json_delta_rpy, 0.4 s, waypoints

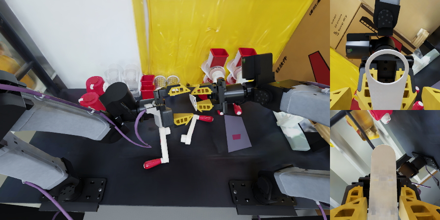R 227 -84 213, 3 97 -25, -58 -19 -80, 27. L 184 -53 240, 6 -98 17, -61 -17 -77, 62. Camera -82 9 553, 61 1 -79, 1 -100 0

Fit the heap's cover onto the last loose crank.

{"right": {"position": {"x": 0.0, "y": 0.0, "z": 0.1}, "grip": 0.24}, "left": {"position": {"x": 3.2, "y": -8.6, "z": -0.1}, "rotation": {"roll": 0.0, "pitch": -0.2, "yaw": 1.2}, "grip": 0.67}}
